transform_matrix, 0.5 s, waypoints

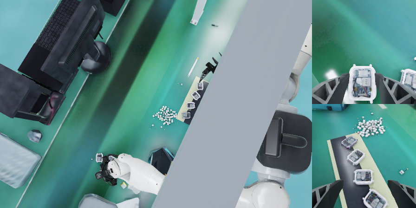R 207 -258 100, 46 55 -70, 76 -65 0, 65. L 671 255 38, 47 27 -84, 49 -87 0, 34. Camera 427 61 1336, 2 -15 -99, -99 -13 0
right matrix: 0.453 0.764 0.460 0.207 0.531 -0.646 0.549 -0.258 0.717 -0.004 -0.697 0.100; gripper: 0.065
left matrix: 0.729 0.494 0.475 0.671 0.411 -0.870 0.273 0.255 0.548 -0.004 -0.837 0.038; gripper: 0.034

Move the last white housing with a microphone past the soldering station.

right matrix: 0.452 0.764 0.460 0.207 0.531 -0.645 0.549 -0.258 0.716 -0.004 -0.698 0.100; gripper: 0.066
left matrix: 0.726 0.499 0.473 0.672 0.419 -0.867 0.271 0.258 0.545 0.001 -0.838 0.038; gripper: 0.000
